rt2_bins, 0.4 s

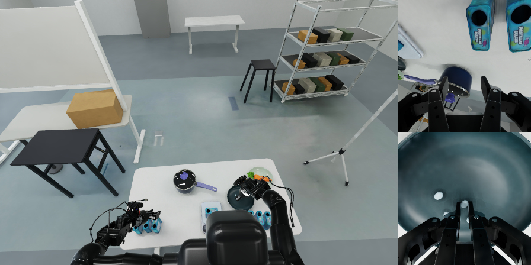R 449 -216 23, 14 11 -98, -56 83 1, 13. L 316 357 177, 48 -38 -79, 29 92 -27, 56. Camera -77 63 1296, 69 0 -73, -3 -100 -3

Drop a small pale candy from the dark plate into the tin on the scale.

0 128 129 132 127 126 128 255 128 128 128 128 128 128 92
